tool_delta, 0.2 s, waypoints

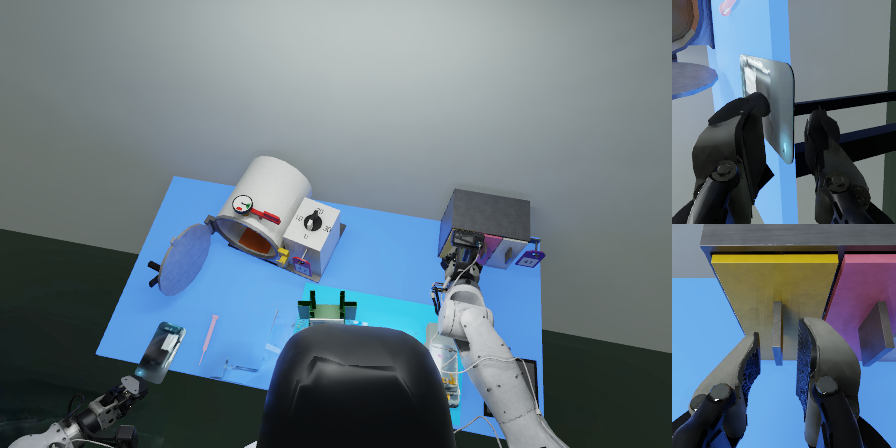R 323 1037 502, 18 41 89, 98 0 -20, 22. L -453 1153 191, 65 38 66, -13 91 -40, 20. Camera 1167, 1 87 48, 100 -1 0

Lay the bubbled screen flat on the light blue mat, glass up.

R494495451503499497495 L500500500500500500499
